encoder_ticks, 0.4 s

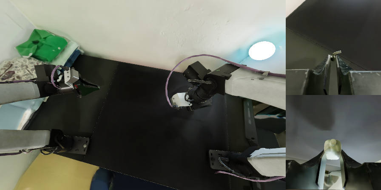R joints 36 99 59 -52 2 -71, 241 -239 47, 0 -4 -100, 96 29 -2, 26. L joints 14 88 29 -2 71 59, 278 277 70, 37 -89 -27, -92 -39 0, 11. Camera 48 1 571, 38 6 -92, 9 -100 -3
2458,3174,2721,1458,2071,1241,26,2204,3046,2378,2025,2861,2725,11

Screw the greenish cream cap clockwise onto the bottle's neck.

2464,3118,2701,1479,1881,1208,0,2013,2907,2308,2233,2636,2378,0
